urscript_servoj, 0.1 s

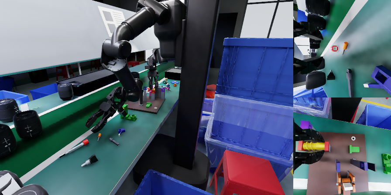R joints 0 -38 65 -133 56 66 80, 120 -70 112, -18 23 -96, 98 12 -16, 24. L joints -36 60 -122 -96 -62 86 -61, 207 568 84, 26 79 -55, -95 31 -1, 55. Camera -341 1039 533, 40 -83 -38, -90 -43 0
servoj([-0.0069, -0.6592, 1.1416, -2.3149, 0.9787, 1.1437, 1.3965]) # right
rq_move(197) # right
servoj([-0.6216, 1.0397, -2.1233, -1.6675, -1.0848, 1.5066, -1.0606]) # left
rq_move(123) # left

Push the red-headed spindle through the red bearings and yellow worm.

rq_move(255) # right
servoj([-0.5442, 0.9919, -2.0222, -1.5695, -0.9567, 1.4547, -0.9239]) # left
rq_move(118) # left
